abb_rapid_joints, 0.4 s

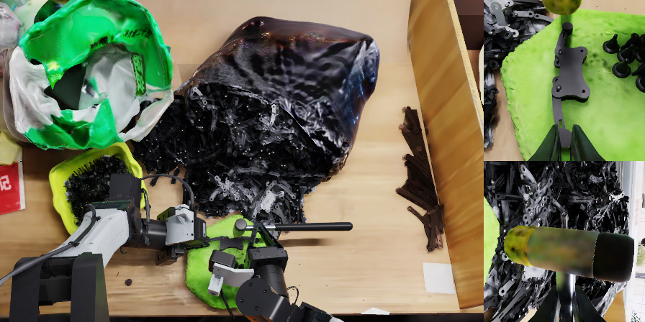R joints 60 78 20 31 50 -63, 267 -16 115, 95 12 -29, 30 -6 95, 11. L joints 2 101 48 -37 54 89, 269 93 42, 3 -81 -58, -100 -5 2, 10. Camera 42 30 890, 43 -2 -90, -2 -100 1
T_ROB_R: MoveAbsJ [59.9,78.0,20.5,30.6,49.6,-63.3], vmax, fine, tool0;
T_ROB_R: g_MoveTo 10.7;
T_ROB_L: MoveAbsJ [2.2,100.6,47.6,-37.1,54.3,88.7], vmax, fine, tool0;
T_ROB_L: g_MoveTo 10.3;

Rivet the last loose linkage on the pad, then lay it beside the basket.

T_ROB_R: MoveAbsJ [53.2,66.3,34.7,-17.2,37.5,-62.2], vmax, fine, tool0;
T_ROB_R: g_MoveTo 0.0;
T_ROB_L: MoveAbsJ [5.9,93.0,50.8,-46.0,54.0,86.8], vmax, fine, tool0;
T_ROB_L: g_MoveTo 0.0;
